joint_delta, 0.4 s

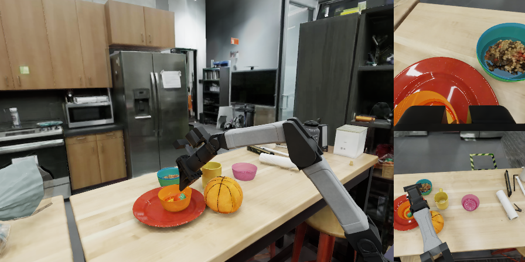R joints 22 127 113 -29 -10 7, 519 250 56, 59 43 -69, 40 -89 -21, 3. Camera -127 638 458, 79 -57 -23, -59 -81 -2

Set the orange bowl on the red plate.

R498510476553461473497
